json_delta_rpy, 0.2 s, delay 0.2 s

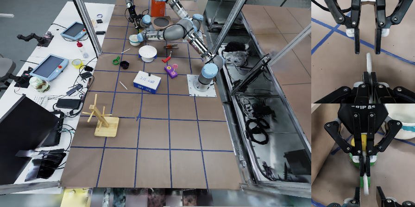R 679 -447 56, -35 62 -71, 87 49 0, 27. L 650 -402 42, 36 -61 -71, -86 -51 0, 7. Camera 467 1124 1014, -4 -47 -88, -100 -2 5

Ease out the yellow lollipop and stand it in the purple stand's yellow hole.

{"right": {"position": {"x": 4.3, "y": -6.4, "z": 8.1}, "grip": 0.30}, "left": {"position": {"x": -0.3, "y": -0.4, "z": 9.5}, "grip": 0.00}}
